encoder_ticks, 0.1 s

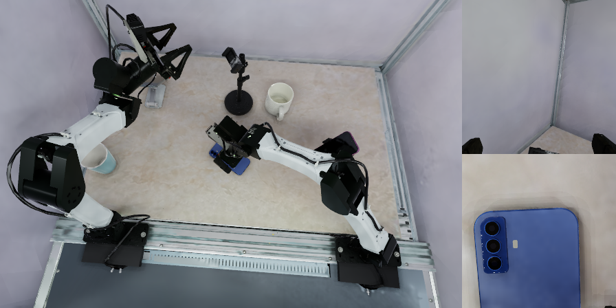R joints 58 138 115 -47 1 0, 293 61 33, 19 28 -94, 84 -54 1, 91. L joints -12 97 65 58 39 -25, 449 199 395, 56 -76 33, -83 -55 13, 91. Camera -39 38 883, 36 2 -93, 7 -100 1
2708,3618,3354,1514,2059,2046,91,1915,3152,2788,2707,2489,1763,91

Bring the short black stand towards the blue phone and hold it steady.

2623,3511,3326,1444,1975,2187,92,1915,3152,2788,2707,2489,1763,92
